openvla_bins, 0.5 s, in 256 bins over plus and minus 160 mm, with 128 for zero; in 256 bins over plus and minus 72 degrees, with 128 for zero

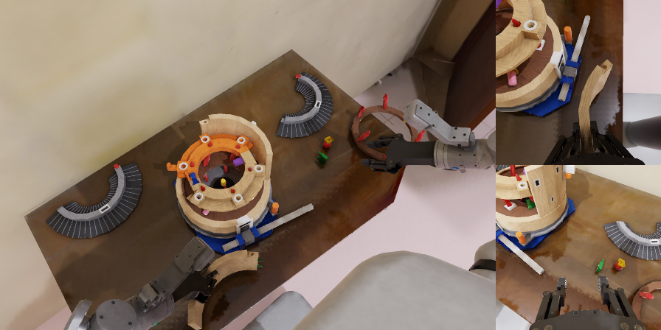R 276 -26 798, -73 -2 68, 38 -84 39, 42. L -79 220 732, 50 -9 86, 71 61 -35, 13. Camera 901, 0 -48 -88

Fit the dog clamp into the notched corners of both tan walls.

117 129 169 167 130 66 114 57 109 103 126 110 115 0
